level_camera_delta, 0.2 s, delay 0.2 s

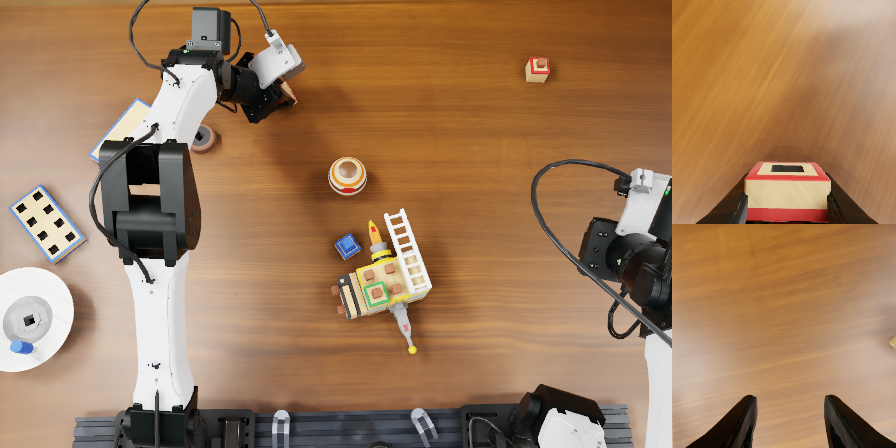R 345 708 209, 11 86 49, 97 0 -22, 35. L -93 883 526, 59 75 30, 46 -1 -89, 31. Camera 903, 0 95 31, 100 0 0

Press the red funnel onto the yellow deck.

R493506538508489482501 L506462492497497499490
